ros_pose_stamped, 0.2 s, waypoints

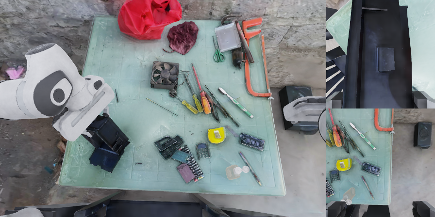R 327 -434 316, -1 0 -100, 2 -100 0, 78. L 335 179 196, -35 -28 -89, 86 -48 -19, 68. Camera 122 -39 860, 38 1 -92, 3 -100 0
right_pose: {position: {x: 0.3266, y: -0.4338, z: 0.3156}, orientation: {x: 1.000, y: 0.011, z: -0.006, w: 0.001}}
right_gripper: {position: 0.0780}
left_pose: {position: {x: 0.3349, y: 0.1793, z: 0.1962}, orientation: {x: 0.827, y: 0.511, z: -0.231, w: 0.029}}
left_gripper: {position: 0.0677}

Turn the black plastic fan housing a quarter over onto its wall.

left_pose: {position: {x: 0.3441, y: 0.1958, z: 0.2031}, orientation: {x: 0.817, y: 0.464, z: -0.329, w: 0.093}}
left_gripper: {position: 0.0605}
